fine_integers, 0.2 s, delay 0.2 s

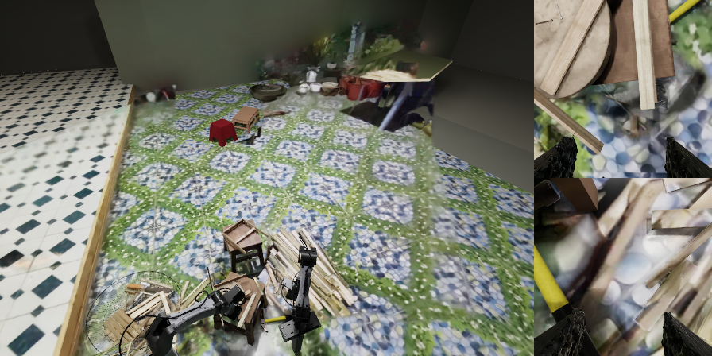R 248 -371 147, 32 34 -89, 71 -71 -2, 49. L 142 2 424, 26 -21 -94, -76 -65 -7, 55. Camera -474 53 1710, 74 -28 -61, -36 -93 0
24781,-37088,14750,-26565,-10961,-6413,4884,14181,181,42370,27348,-12850,5111,5526

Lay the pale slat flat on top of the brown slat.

24785,-37087,14757,-26562,-10969,-6428,4914,11550,3737,43542,27650,-14248,3375,5660
